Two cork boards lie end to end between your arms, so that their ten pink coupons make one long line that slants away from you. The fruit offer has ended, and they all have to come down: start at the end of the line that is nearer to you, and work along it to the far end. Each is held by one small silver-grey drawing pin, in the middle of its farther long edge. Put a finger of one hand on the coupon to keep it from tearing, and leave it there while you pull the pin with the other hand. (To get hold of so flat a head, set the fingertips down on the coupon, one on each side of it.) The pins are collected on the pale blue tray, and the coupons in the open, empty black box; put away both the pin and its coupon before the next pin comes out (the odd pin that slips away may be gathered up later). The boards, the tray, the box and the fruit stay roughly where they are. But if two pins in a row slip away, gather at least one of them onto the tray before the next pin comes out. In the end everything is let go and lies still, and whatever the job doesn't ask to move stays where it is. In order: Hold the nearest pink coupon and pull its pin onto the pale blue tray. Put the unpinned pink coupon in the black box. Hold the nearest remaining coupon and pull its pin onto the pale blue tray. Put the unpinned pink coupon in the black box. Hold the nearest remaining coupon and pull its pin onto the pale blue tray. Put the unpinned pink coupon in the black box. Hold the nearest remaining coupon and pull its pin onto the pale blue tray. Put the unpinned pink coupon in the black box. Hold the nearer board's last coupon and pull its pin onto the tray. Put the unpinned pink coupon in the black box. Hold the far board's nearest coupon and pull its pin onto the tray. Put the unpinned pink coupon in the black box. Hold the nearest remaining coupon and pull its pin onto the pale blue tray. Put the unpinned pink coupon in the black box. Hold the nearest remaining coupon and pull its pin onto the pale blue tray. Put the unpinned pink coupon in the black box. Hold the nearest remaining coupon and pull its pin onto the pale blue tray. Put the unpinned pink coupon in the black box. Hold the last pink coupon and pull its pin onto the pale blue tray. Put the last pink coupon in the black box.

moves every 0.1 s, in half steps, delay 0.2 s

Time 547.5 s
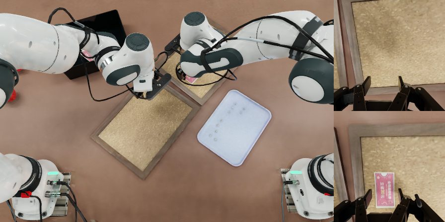C570 R520758386500600497566503575063e590622321 L475746361500600500432500426065e401603309

R508448518506502498527 L560502548
R532442512504502498526 L588506568
R586428506504504496526 L610516580
R634414500502504496513 L622526586
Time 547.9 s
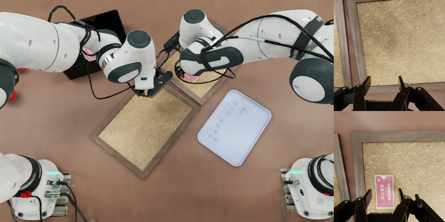C570 R519754388499600498567502575077e592620320 L479743365500600501433500426065e403605311

R672404494502504498500 L624534588
R692396488504504498500 L624538590
R694394482504506500500 L622540592
R690396476504506502500 L620540594
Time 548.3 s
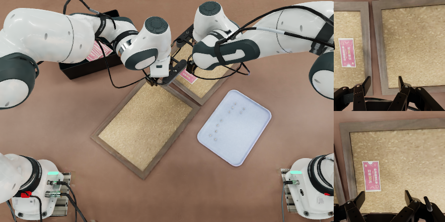C570 R539745390501600498569501572089e601610316 L493743375500600500433500426065e409613317

R678402476504506502500 L608542584
R668406476504508504500 L598546576
R644426478504508504500 L576546558
R622444480502508506500 L560544546
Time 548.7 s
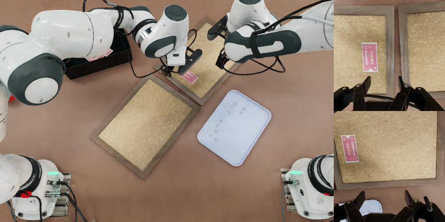C570 R565735388502600498571499570089e613599308 L506744385500600499433500426065e416625323

R582468484502506506500 L540536530
R550486488502504506500 L528530520
R518492496502502506500 L518524512
R500490502502500506500 L514522510
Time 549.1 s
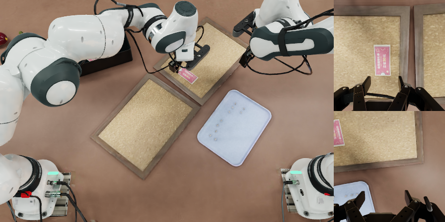C570 R585729385503600499574499567089e622593299 L513747391501600499433499426065e421634326

R492484506502500506500 L512522508
R490482510504500506500 L510522506
R490482510504500506500 L510522504
R490482510504500506500 L508518504
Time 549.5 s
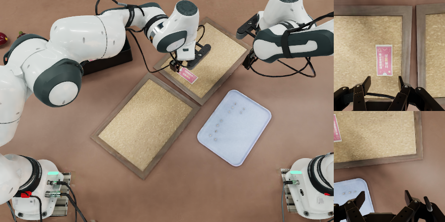C570 R587730384503600498574499567089e623593298 L513747392500600499433499426065e422636326

R492482508 L506510504
R496484504 L502502504
R498488502 L498496502
R498494500 L496494500
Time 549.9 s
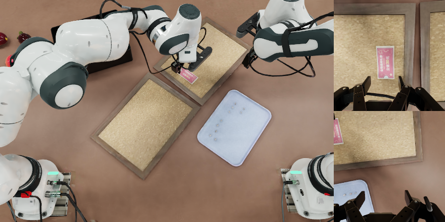C570 R586729385500600500574500567089e623593298 L515751392500600500432500426065e424639326

L496494498
R500504496 L496496496
R502504496 L496496496
R502504496 L496496496
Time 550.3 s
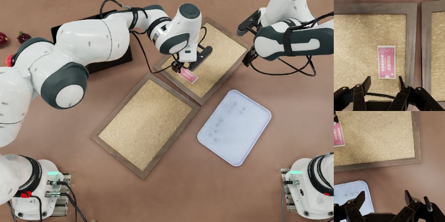C570 R585727386500600501574500567089e623592297 L515750392500600500432500426065e424639326

R502502498 L496496496
L496496496
L496496496
L496498496
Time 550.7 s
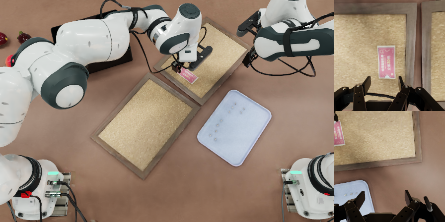C570 R585728385500600500574500567089e623592297 L515750392500600500432500426065e424639326

L496498496
L496500496
L496502496
L496502496
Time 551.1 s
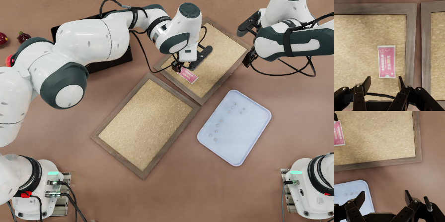C570 R585728385500600500574500567089e623592297 L515750393500600500432500426065e424639326

hold
hold
hold
hold
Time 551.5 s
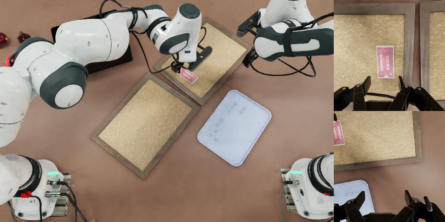C570 R585728385500600500574500567089e623592297 L514750392499600500432499427065e424639326

hold
hold
L504500502
L504500500
L504500500
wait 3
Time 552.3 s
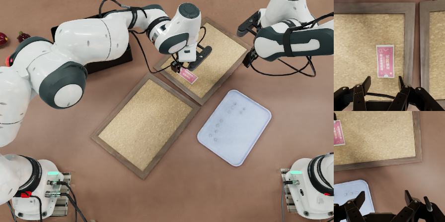C570 R585728385500600500574500567089e623592297 L514750392499600500432499426065e424638326

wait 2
L504510496
L508516492
L514524484500498500500
L520528480500496500500
L522538480
L522546484500494500500
L518546490502494500500
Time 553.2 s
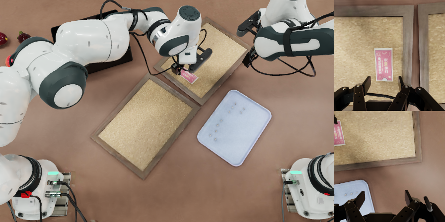C570 R585728385500600500574500567089e623592297 L515752389500600499432499427065e424639326

L514542496502494500500
L512530502
L510522504
L510514506
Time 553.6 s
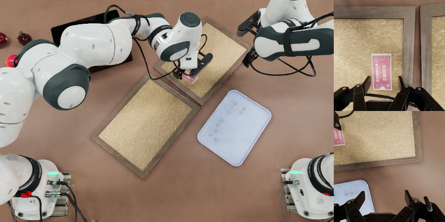C570 R585728385500600500574500567089e623592297 L517757387501600498432499426065e425641326

L510512506
L510512506
L510514506
L510514506
L510514506
L510512508
L510510508
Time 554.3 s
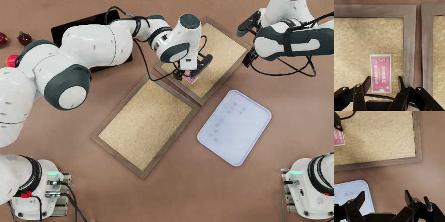C570 R585728385500600500574500567089e623592297 L517758387501600498432499426065e425642326

L510510508
L510506508
L508504508
L504502506
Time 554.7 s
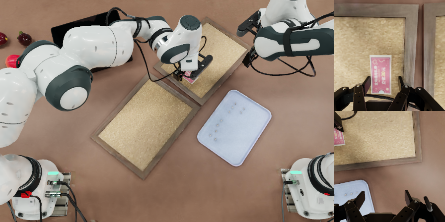C570 R585728385500600500574500567089e623592297 L517759387500600499434499425065e426643326

L500500504500500502460
L496498502500500502460
L494500500500500502460
L490500496498500502460
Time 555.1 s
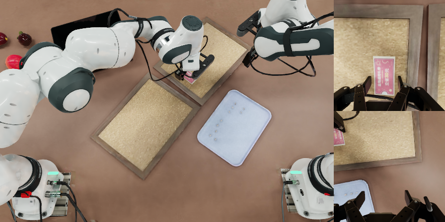C570 R585728385500600500574500567089e623592297 L519759388501600500434501425054e427644326

L490500494498500502460
L490500494498500502460
L490500494
L490500494
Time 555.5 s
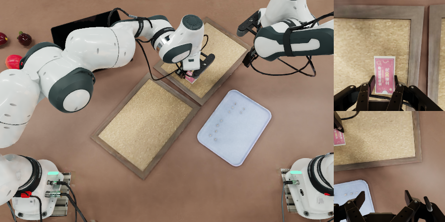C570 R585728385500600500574500567089e623592297 L519758388501600500434501425046e427644326

L490500494
L490500494
L490500494
L490500494
L490500494
L490500494
L490500496
L492500496
L492500496
L494500496
L494500496
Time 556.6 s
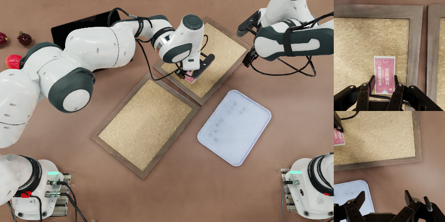C570 R585728385500600500574500567089e623592297 L518758388500600500434500425046e427644326

L496500498
hold
hold
hold
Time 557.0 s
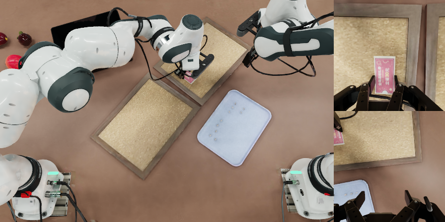C570 R585728385500600500574500567089e623592297 L517758388500600499434499425046e427643326

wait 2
L502492498
L500482498
L500470498
L502460500
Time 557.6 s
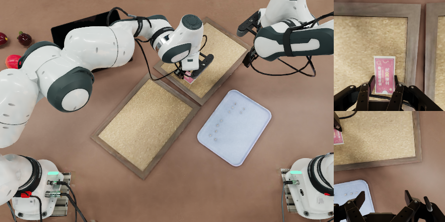C570 R585728385500600500574500567089e623592297 L517758388499600499434499425046e426642326

L500438502
L496420504
L458398514
L420382524
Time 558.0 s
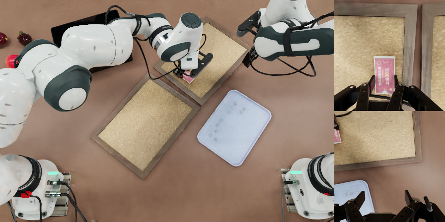C570 R585728385500600500574500567089e623592297 L516755388499600500434499425046e425639325

L378386532
L352392534
L340406532
L342416528498504494490
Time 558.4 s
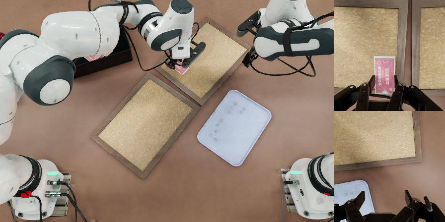C570 R585728385500600500574500567089e623592297 L500740394497600500435499424046e415626324

L346432528498504492490
L350444530500502492490
L352458534500502490490
L354468538502502490490
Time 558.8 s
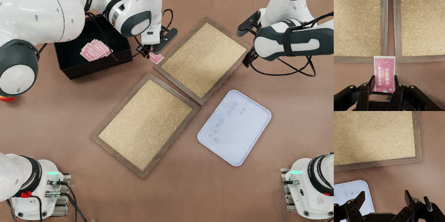C570 R585728385500600500574500567089e623592297 L476732400496600499435497424046e403613322

L354476544502502490490
L352478548502502492490
L354478552504502492490
L356476556504502492490
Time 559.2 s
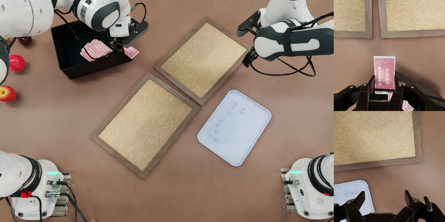C570 R585728385500600500574500567089e623592297 L446730406496600498435496424046e390605319

L358480556504502490490
L358482558504502490490
L372516558506504492490
L384550558506504492490
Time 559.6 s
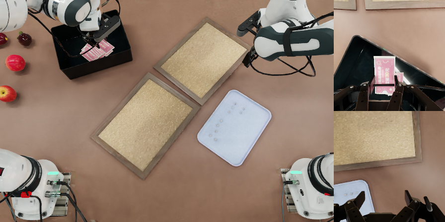C570 R585728385500600500574500567089e623592297 L419730412497600497435495424046e382603319

L428580548506502492490
L464602542506502492490
L496590540506502492490e490550562
L512570540506504494490e494544552
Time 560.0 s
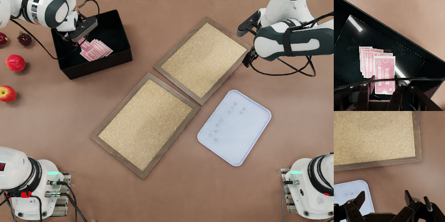C570 R585728385500600500574500567089e623592297 L401738415497600497435496424046e377604321

L516536540506504496490
L514510544506504498490
L514494546508504498490
L514488548508504498490
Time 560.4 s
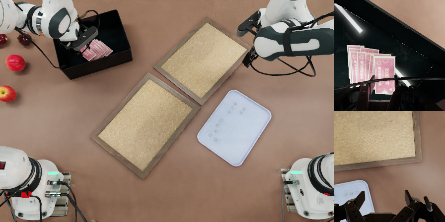C570 R585728385500600500574500567089e623592297 L400751414499600496435496424046e376609327

L514490548508504498514
L512492548508504498513
L512492548508504498513
L512492548508504498506
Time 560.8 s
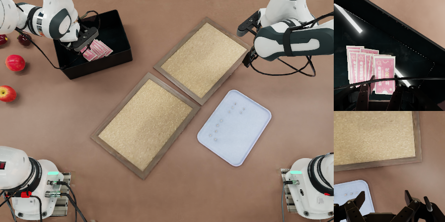C570 R585728385500600500574500567089e623592297 L400751414500600496435497424053e376609328

L512492548508504498500
L512492548508504498500
L510494542506504498500
L508496532
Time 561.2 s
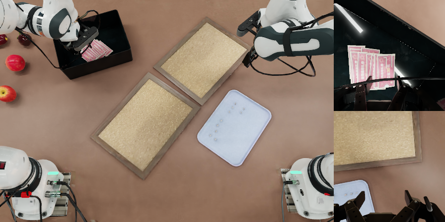C570 R585728385500600500574500567089e623592297 L401751415500600497435498424059e376609328

L504500520
L502500510
hold
hold
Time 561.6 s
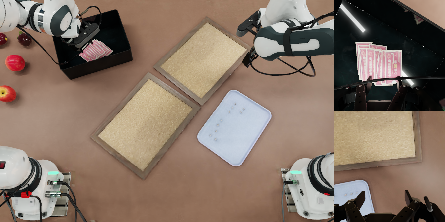C570 R585728385500600500574500567089e623592297 L402750420501600500434500425059e376611329

L500496494
L498496494
L498496494
L498496494
L498498494
L498496494
L498496494
L498496494
L498482496
L498466496
L498422496
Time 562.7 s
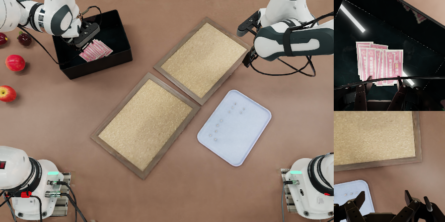C570 R585728385500600500574500567089e623592297 L402751421501600499434500425059e376611330

L500386496
L500356496500498500530
L502340496500498498530
L506354496500498496528
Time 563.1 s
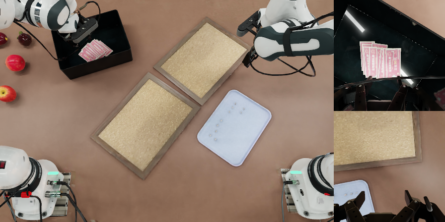C570 R585728385500600500574500567089e623592297 L401741421499600499433499426060e376607325

L510374496500498494515
L514416496500498494500
L516446498498498492500
L516478500498498492500
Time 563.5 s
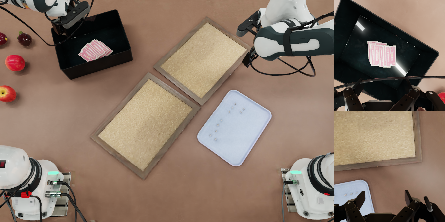C570 R585728385500600500574500567089e623592297 L400717420497600500433498426089e375599315

L516494504498498492500
L516500504498498492500
L516500504498498492500
L516500506498498492500
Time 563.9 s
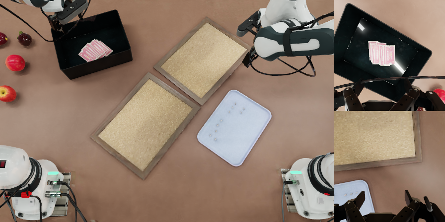C570 R585728385500600500574500567089e623592297 L400714420497600500433498426089e375598312

L516500506498498492500
L514500506498498494500
L510502506
L506504506
L504506506
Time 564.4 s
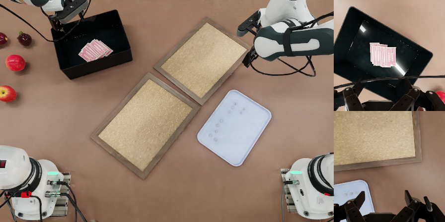C570 R585728385500600500574500567089e623592297 L401713419499600500434499425089e375598312

L504506504
L502504502
hold
hold
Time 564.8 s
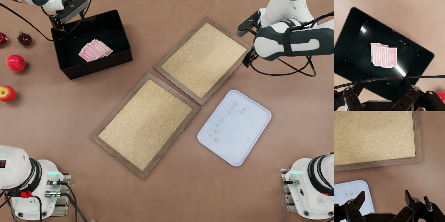C570 R585728385500600500574500567089e623592297 L402714420500600499434499425089e375598313

hold
hold
hold
hold
